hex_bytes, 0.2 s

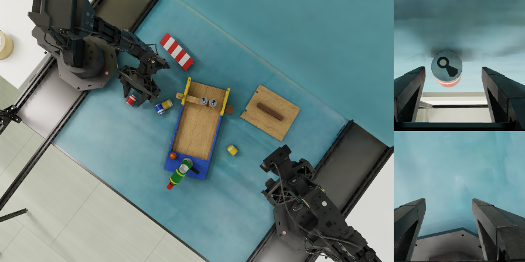R 247 900 -80, -13 98 15, 78 1 63, 40. L -220 1048 179, -37 77 -52, 81 -2 -59, 47. Camera 1068, 0 100 6, 100 0 0

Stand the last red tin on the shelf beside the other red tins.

80080080080080080058980580D800800800800394
